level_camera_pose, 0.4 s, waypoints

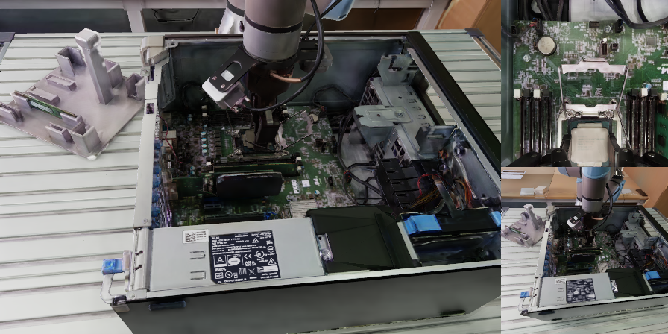R 44 458 442, -1 100 -2, 12 -2 -99, 42. Camera 499, 5 78 63, 100 -7 0
R511614361499600498512498401042

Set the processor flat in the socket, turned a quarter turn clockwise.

R511614361499600498512499401056
